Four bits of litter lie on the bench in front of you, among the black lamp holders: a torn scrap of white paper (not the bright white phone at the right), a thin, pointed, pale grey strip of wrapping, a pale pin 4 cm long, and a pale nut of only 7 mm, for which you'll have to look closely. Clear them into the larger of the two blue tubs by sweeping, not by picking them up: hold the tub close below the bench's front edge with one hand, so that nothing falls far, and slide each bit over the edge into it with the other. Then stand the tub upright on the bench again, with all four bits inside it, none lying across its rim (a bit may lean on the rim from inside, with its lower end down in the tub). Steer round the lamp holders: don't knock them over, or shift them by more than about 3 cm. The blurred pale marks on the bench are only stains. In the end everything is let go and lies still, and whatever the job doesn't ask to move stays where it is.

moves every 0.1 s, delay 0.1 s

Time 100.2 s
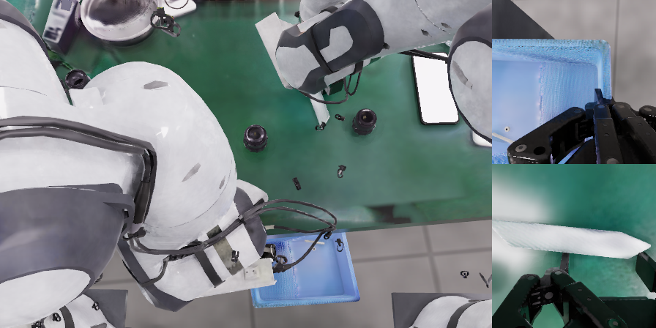C570 R528718374504600502458500591069e559569298 L497733276526590466404522484003e458567278

R494499487500492500500
R494500487500491500500
R494500487500491500500
R495499487500491500500
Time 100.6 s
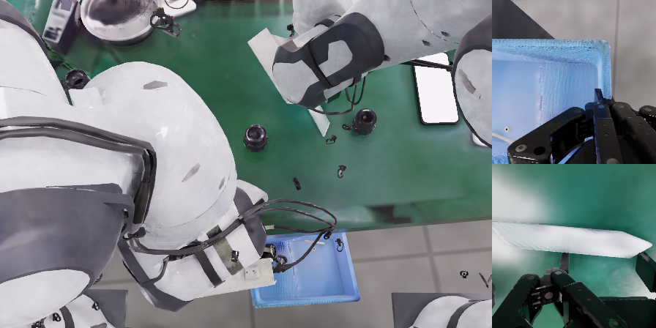C570 R525718369504600503447500585069e559568296 L497733276526590466404522484003e458567278

R495499486500491500500
R496500486500491500500
R496500486500492500500
R496499486500492500500
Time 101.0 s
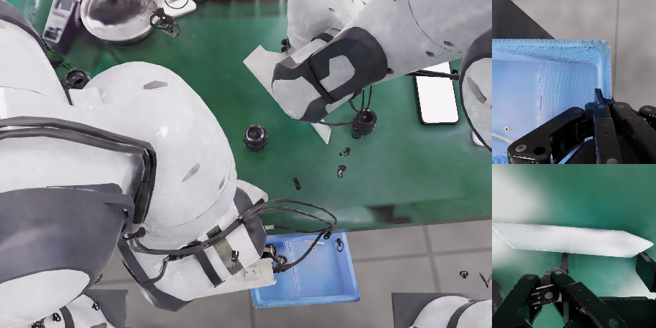C570 R523718364504600503436500577069e559567294 L497733276526590466404522484003e458567278

R496500486500491500500
R497500486500491500500
R498500486500491500500
R498500485500491500500
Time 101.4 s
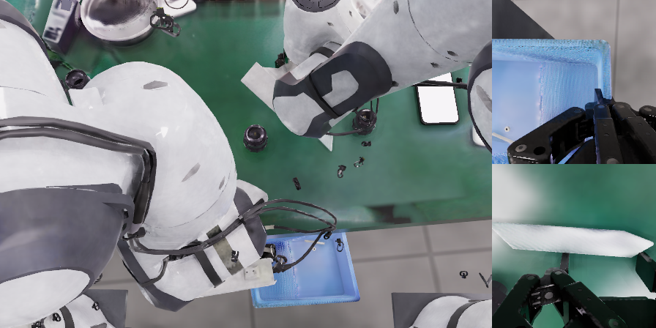C570 R522718359503600504426500568069e559565292 L497733276526590466404522484003e458567278

R497500485500491500500
R498500485500491500500
R499500485499491500500
R499500485499492500500
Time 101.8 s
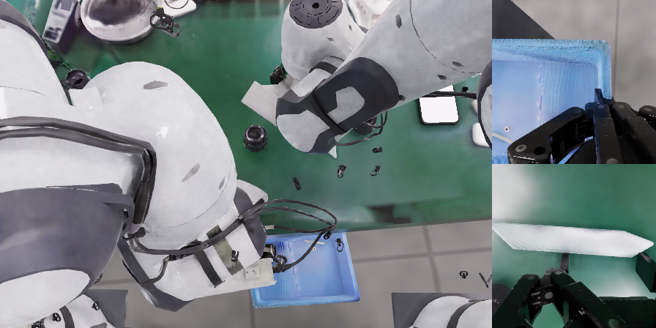C570 R521718354503600504419500558069e559564291 L497733276526590466404522484003e458567278

R499500486500492500500
R499499486500491500500
R500500485500491500500
R501500491500495500500
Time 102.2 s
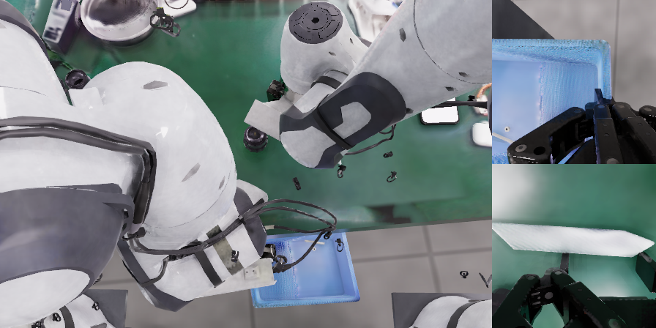C570 R520718348502600504412500547069e560563289 L497733276526590466404522484003e458567278

R501500493500496500500
R501500492500496499500
R501500490500495500500
R501500492500496500500
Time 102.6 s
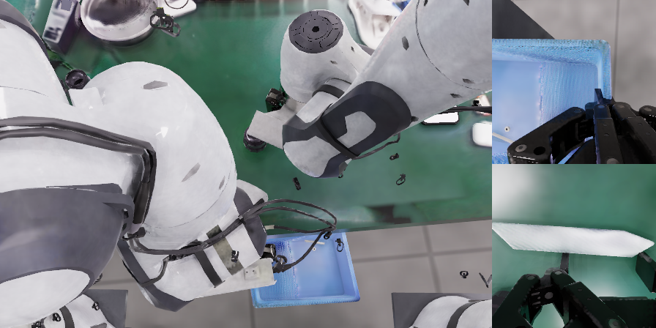C570 R519718345502600505408500540069e560562287 L497733276526590466404522484003e458567278

R501500493500496500500
R501500492499496500500
R501500492499496500500
R501500495
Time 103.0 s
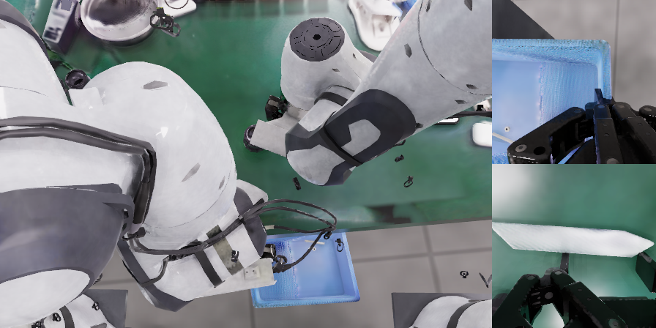C570 R519718343502600505407500535069e561561287 L497733276526590466404522484003e458567278

hold
hold
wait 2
R503499501500505500500
R505499504500509500500
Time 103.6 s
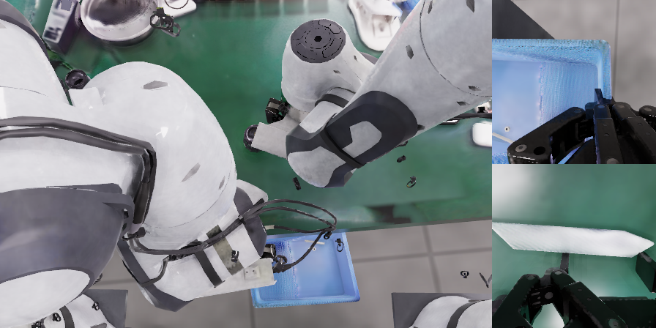C570 R520718342501600504407500536069e561561286 L497733276526590466404522484003e458567278

R509499502500506499500
R510499499
R512499496
R513499495
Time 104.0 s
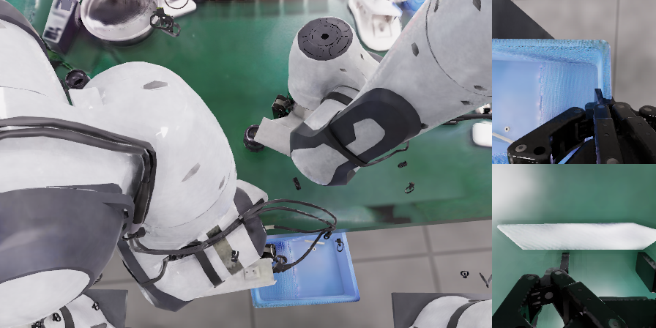C570 R524718342502600504409501542069e562561286 L497733276526590466404522484003e458567278

R510499496
R507500496
R502500495501498500500
R500500493501496500500
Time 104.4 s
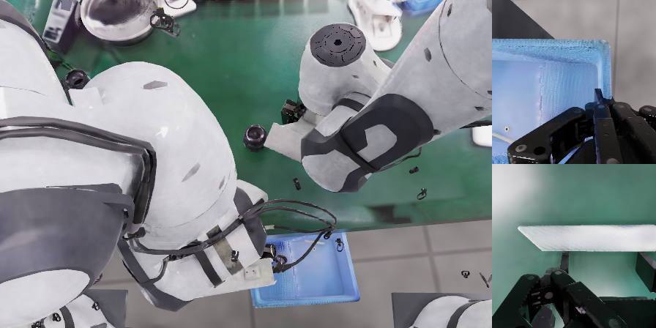C570 R527718340502600504409500542069e563560284 L497733276526590466404522484003e458567278

R497500489500494500500
R496499488500492500500
R495500487500491500500
R496500487500491500500
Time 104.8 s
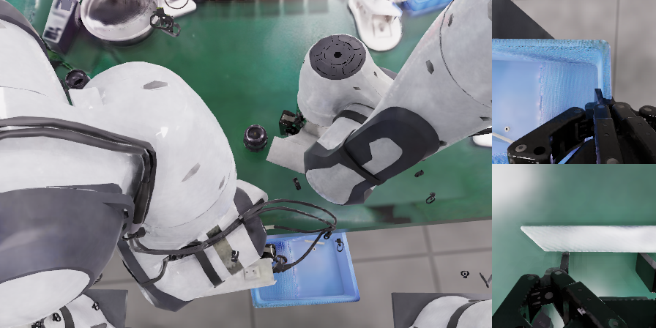C570 R525718335502600504405500531069e563559283 L497733276526590466404522484003e458567278

R496500487500492500500
R496500486500492500500
R496500486501492500500
R497500487501493500500
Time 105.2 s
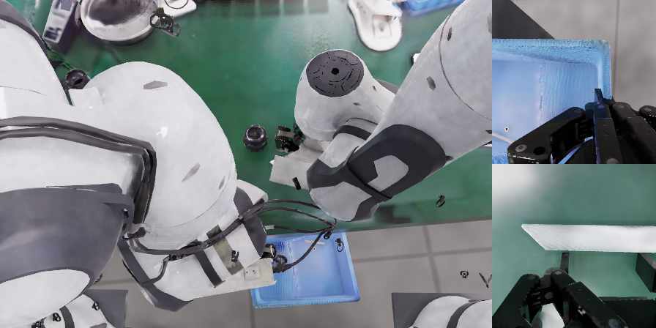C570 R523718329501600505402500519069e563558281 L497733276526590466404522484003e458567278

R497500487500493500500
R498500487500493500500
R497500486500493500500
R497500486500493500500
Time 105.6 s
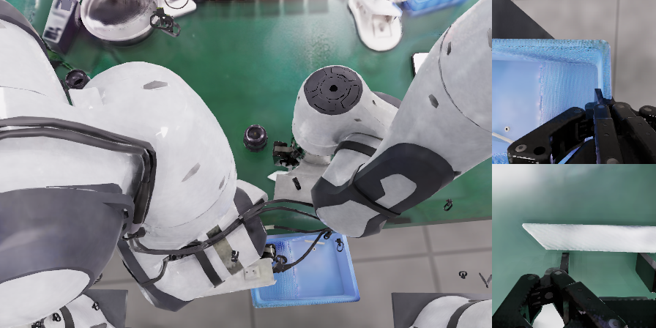C570 R522718325500600505401500510069e563557279 L497733276526590466404522484003e458567278

R497500486500494500500
R498500487500495500500
R498500486500495500500
R498500486500495500500
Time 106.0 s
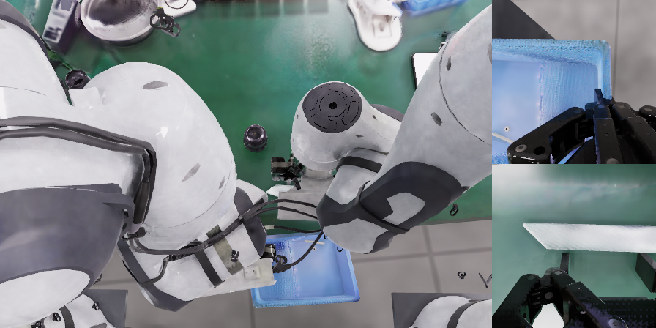C570 R521718318500600505400500501069e563556277 L497733276526590466404522484003e458567278

R498500485500495500500
R498500485500495500500
R499500486500496500500
R499500486501496500500
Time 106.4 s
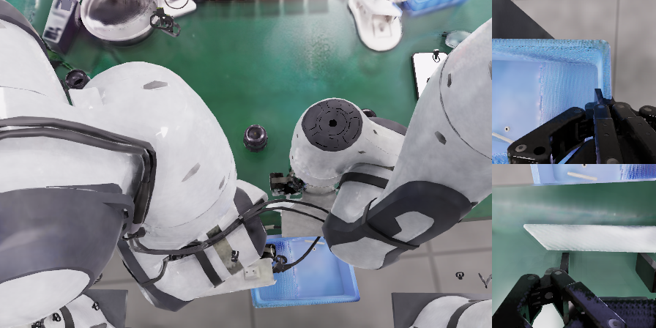C570 R521718312500600505400500494069e563556275 L497733276526590466404522484003e458567278

R499500486
R499500485500499500500
R500500486
R500500486
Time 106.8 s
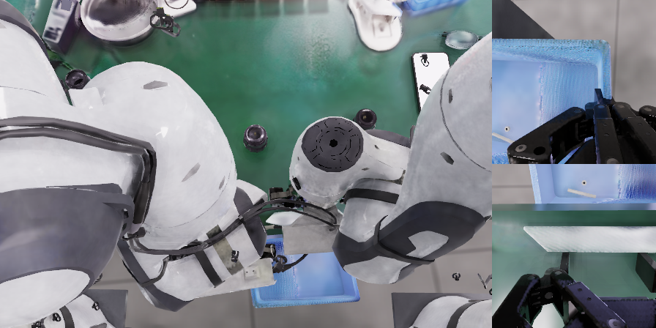C570 R521718307499600505400500491069e563555273 L497733276526590466404522484003e458567278

R500500485
R501500486
R501500486
R501500486
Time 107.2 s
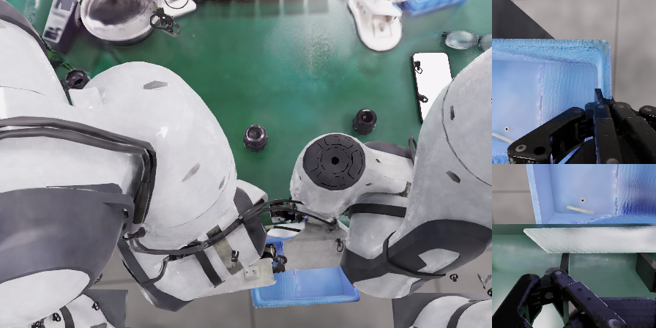C570 R521718302499600505400500491069e563555271 L497733276526590466404522484003e458567278

R501500491
R501500493
R501499493
R501499494
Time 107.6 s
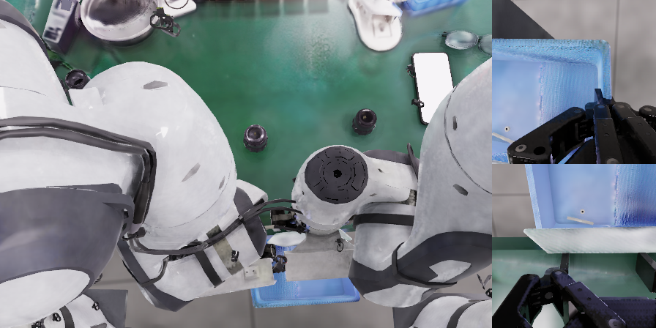C570 R521717298499600505400500491069e563554269 L497733276526590466404522484003e458567278

R500498496
R498496501
R499491502
R500487502
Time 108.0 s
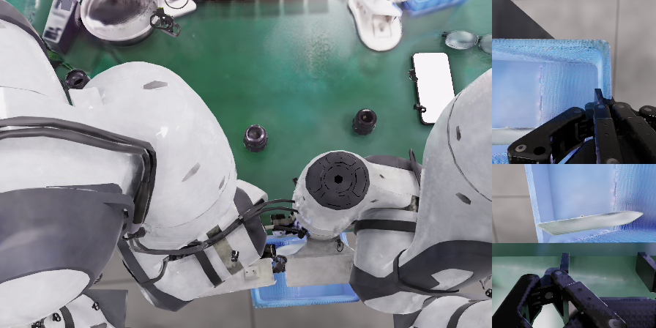C570 R521716297499600504400500491069e564553267 L497733276526590466404522484003e458567278

R500490502
R499497500
hold
R499500502
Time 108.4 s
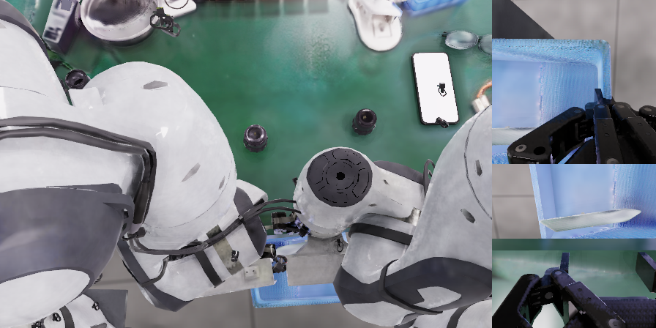C570 R521714297500600505400500491069e566552262 L497733276526590466404522484003e458567278

R499499502
hold
hold
hold
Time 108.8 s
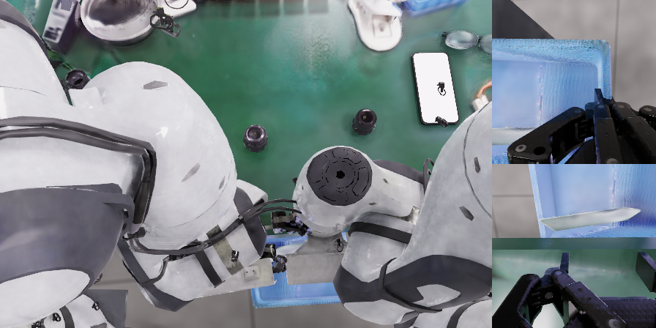C570 R521714297499600505400500491069e566552262 L497733276526590466404522484003e458567278

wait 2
R493498506500499500495 L494501500
R487495512500498500495 L487501500
R479493519500497499491 L479501501500498500497
R476494521500496499494 L475501501
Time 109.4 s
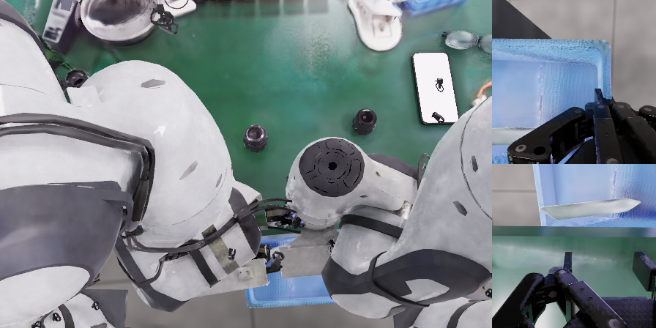C570 R517712301499600506401500489063e566552263 L493733276526591466404522483003e457567279

R473496521499495500491 L473501500
R472497519499494500495 L474501500500498499497
R470498516499491500492 L475500501
R469499516500489499500 L473499501500498500497
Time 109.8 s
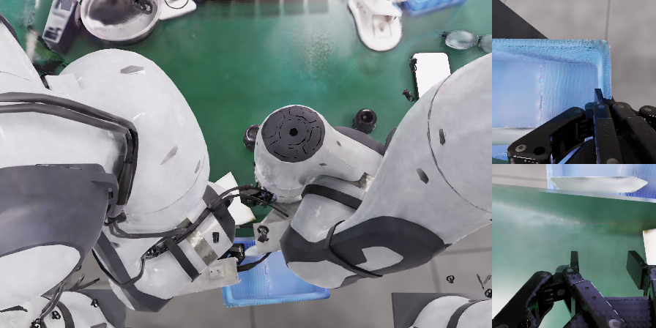C570 R505709310499600506403500477051e561554267 L480734277528590467404522481003e454565280

R470501515499489500493 L473499501
R469501516499489500500 L474499501500498499497
R468501514499488500492 L474500501
R468501513500487499500 L473500501501498499497
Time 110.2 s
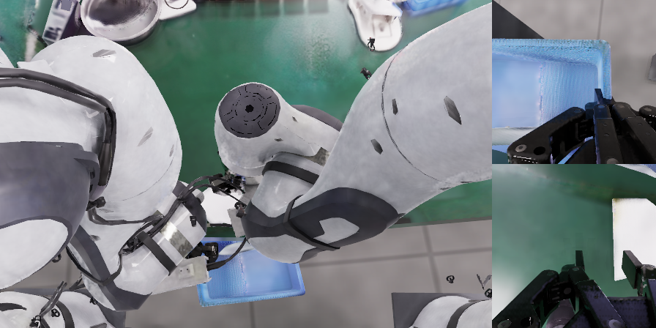C570 R493709316498600505407500462043e557557272 L470734277528590468405522478003e451564281

R469503510500488499495 L475499501501498500497
R471503509499490500500 L476499500500498500497
R472504506499490500500 L483499501
R477503504499491500500 L489500501
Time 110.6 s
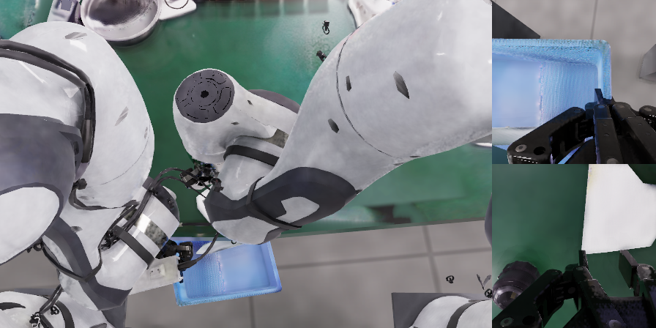C570 R481710320497600505415500447037e551561278 L460733277529590469405522476003e448563283

R481503502500493500500 L494500501
R487506501500495500500 L496500499
R491509501500497500500
R493510501499498500500
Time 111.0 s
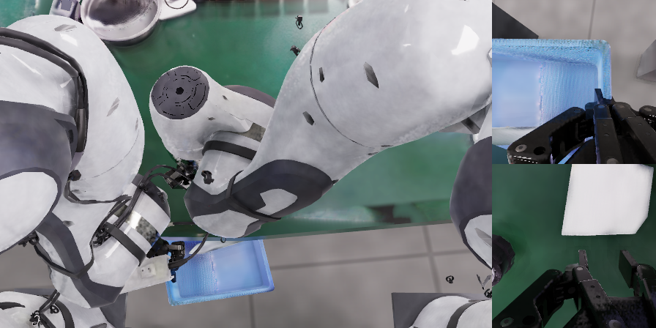C570 R474712321497600504421500438037e548564281 L457733277529590468405522476003e446563284

R495507501
R497506500
R499507499
R499508500
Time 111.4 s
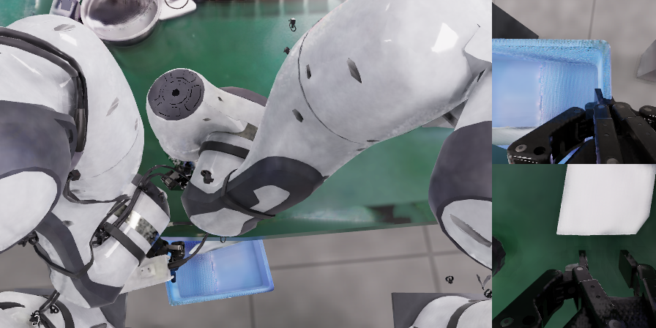C570 R473714321497600504422500437037e546565283 L457733277529590469405522476003e446563284

R499507500
R498504500
R498502500
R499502500
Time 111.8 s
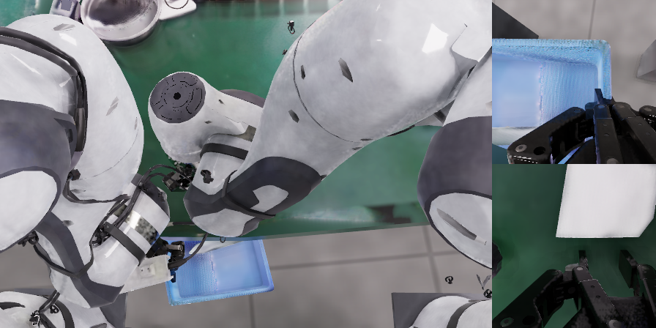C570 R472716321497600504422500437037e545567284 L457733277529590469405522476003e446563284

R499503500
R499503499
R499502499
hold
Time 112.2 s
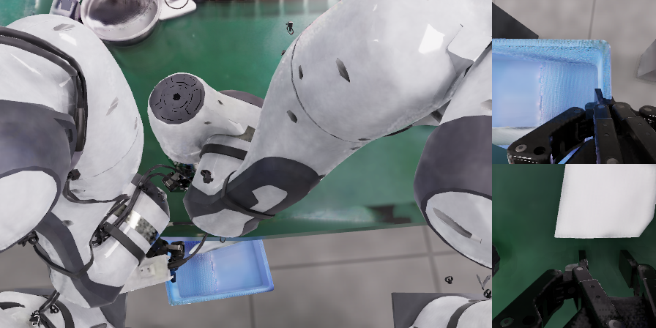C570 R472716321497600504422500438037e545567284 L457733277529590469406522476003e446563284

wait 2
R500500499
R501499499
R504499496
R506499494
R510499491500504500500
R512499490500508500500
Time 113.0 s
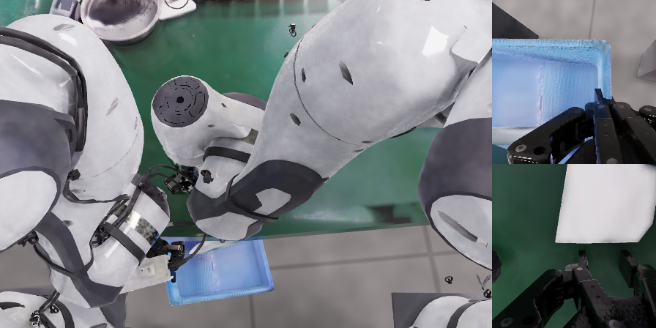C570 R474716320497600504420500440037e545566283 L457733277529590469406522476003e446563284

R513499490500513500500
R513500490500516500500
R512500489500516499500
R512499488500516499500
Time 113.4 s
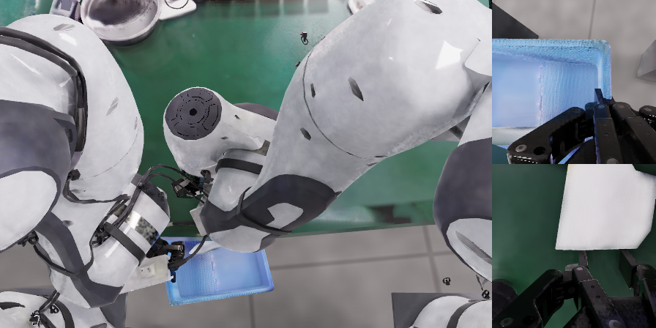C570 R479716316498600505409500458037e546564280 L457733277529590469406522476003e446563284

R512499487500516500500
R512499488500516500500
R511499487500516500500
R510499486500516500500
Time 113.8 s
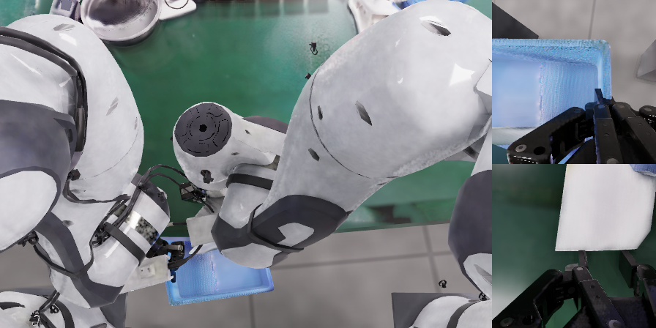C570 R483716311499600505402500482037e547562276 L457733277529590469406522476003e446563284

R508500484500512500500
R507499483500509500500
R504499483500505500500
R502499483
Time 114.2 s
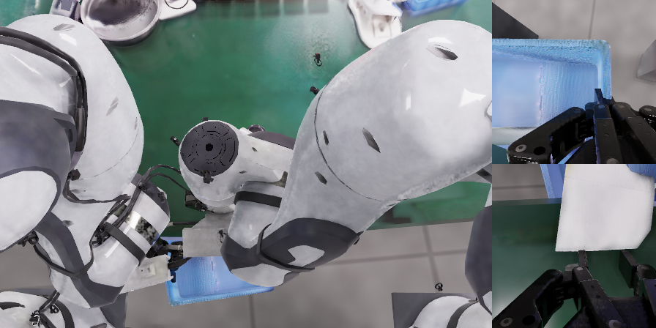C570 R485716306499600505400500495037e548560273 L457733277529590469406522476003e446563284

R502499483
R502499483
R502499483
R502499485
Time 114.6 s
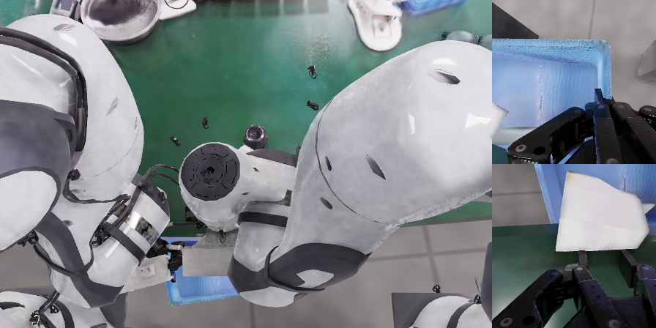C570 R486716298499600505400500496037e548559270 L457733277529590469406522476003e446563284

R502499491
R501499492
R501499492
R501499493
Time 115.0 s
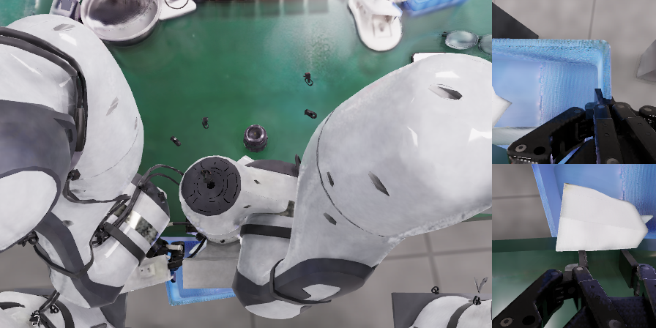C570 R486716295499600505400500496037e548559269 L457733277529590469406522476003e446563284

R501497496
R501496500
R501490500
R502486500
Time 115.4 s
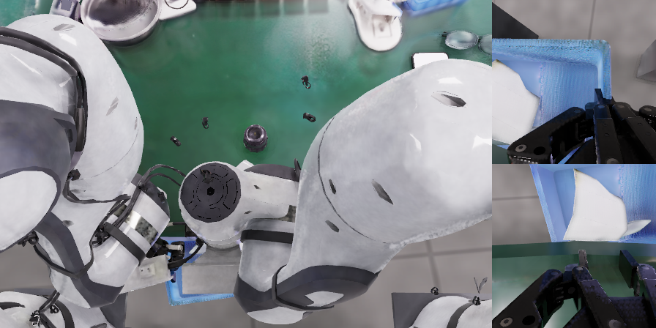C570 R486715294499600506400499496038e549558267 L457733277529590469406522476003e446563284

R501489500
R502496500
hold
hold
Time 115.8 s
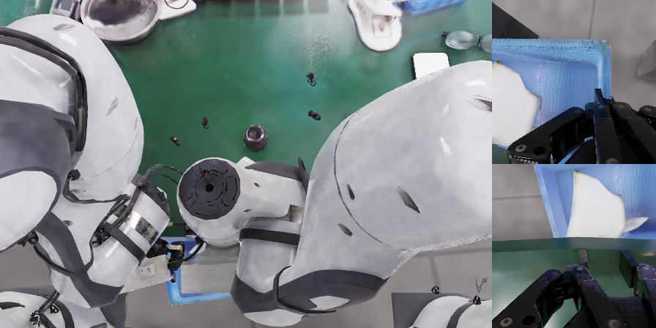C570 R486712294500600506400500496038e551557266 L457733277529590469406522476003e446563284

hold
hold
hold
hold
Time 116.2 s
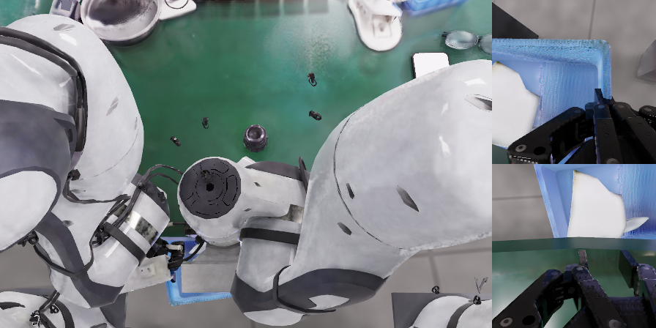C570 R486712294499600505400500496038e551557266 L457733277529590469406522476003e446563284

hold
hold
hold
hold
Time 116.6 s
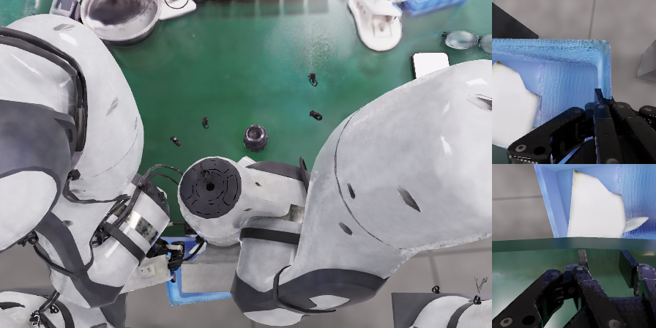C570 R486712294499600505400500496038e552557266 L457733277529590469406522476003e447563284

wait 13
R504492505 L507500495
R509484509 L513501490500501500497
R516476514 L517501487500502500497
R519475513 L516502489500502501497
R516480511 L512502493500502501497
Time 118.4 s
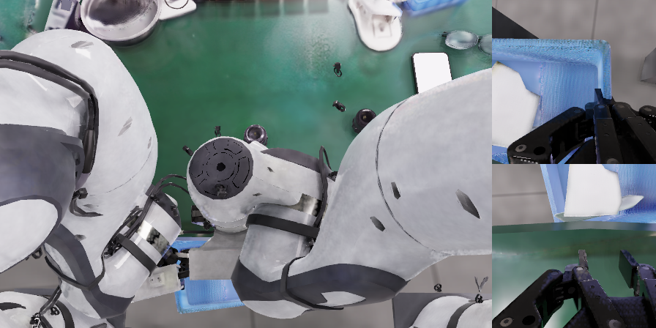C570 R491704299499600506400500496038e560553261 L463733273529590468405522478003e449563281

R519482511 L515502493
R523484512 L519501491500501500497
R523485512 L519502492
R524486510500500500509 L520502493500501501497
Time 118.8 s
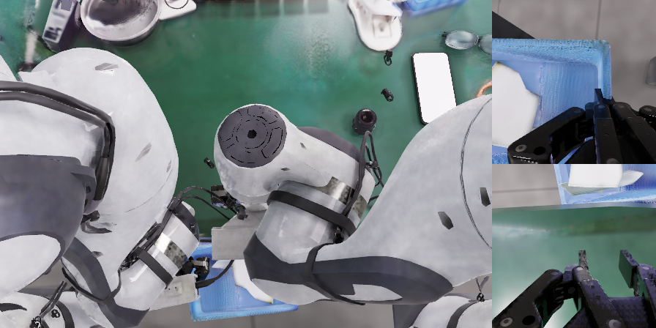C570 R500696304499600506400500496038e570551255 L471733269528590468405523480003e452564279

R526487509500501500509 L523502495500502501497
R526488511500501500506 L522502495
R526487510501500500505 L521498494
R526487510500500500506 L521495494499501500497
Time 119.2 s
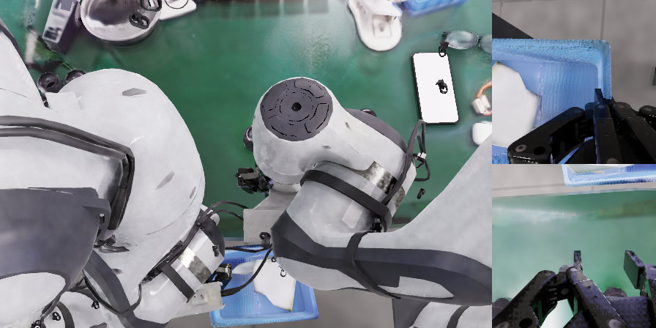C570 R509692308500600506400500497048e579550249 L479733268527591467404522482003e454564277

R526488510 L519493495
R526487511501500500506 L510482497
R527487511501501500505 L503471499
R526488510 L501468500
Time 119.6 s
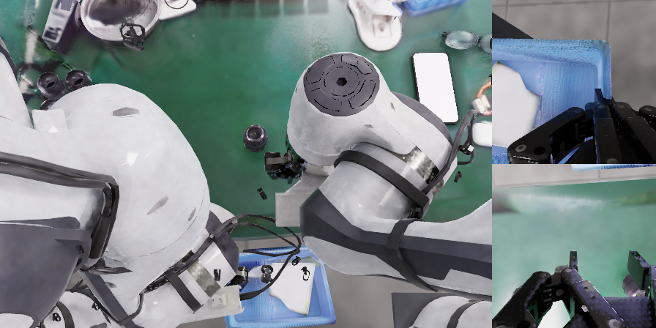C570 R522686313500600506400500498058e588551242 L485726267527590467404522482003e450560270

R526487510500500500505 L499469497
R526487511501500499506 L499469498
R526488511 L499470499
R526488510501500500506 L497469500
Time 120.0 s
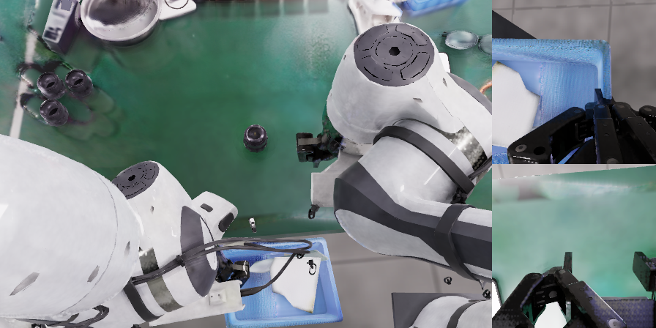C570 R533680317500600507400500498063e595553235 L486713267528590467404523482003e433552256

R527488511500500500506 L498469501
R526487511 L499470503
R525487510500501500505 L494478513
R527487511501501500505 L491485524
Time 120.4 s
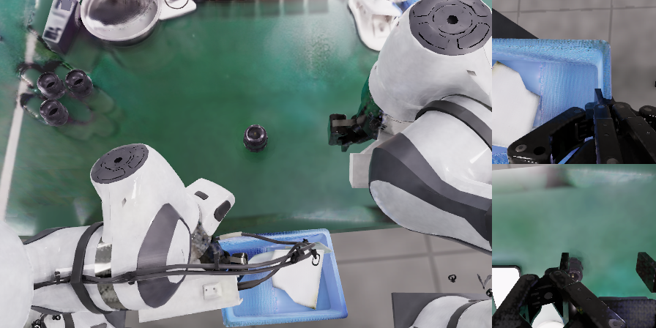C570 R542676321500600507400500499070e600555229 L485702268528590467404523483003e418550243

R527487512 L493487526
R526487511501500500505 L493488524
R526487511500500500505 L491489526e501501495
R526488511 L491491527e505500499
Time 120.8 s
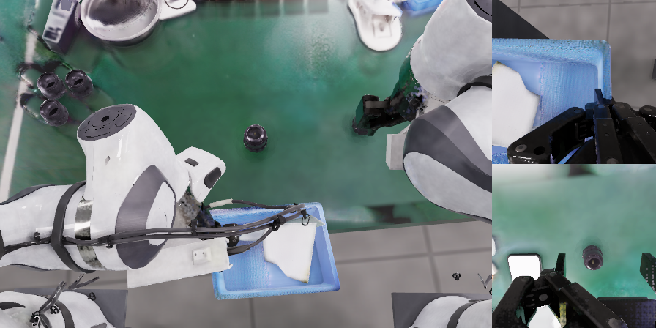C570 R553670325500600508400500500078e603557223 L482697279527591467404522482003e414550240

R525487511500500500506 L489492526
R525487511501501499506 L487493526500502501497
R525488510 L486494525
R519491507 L484495524
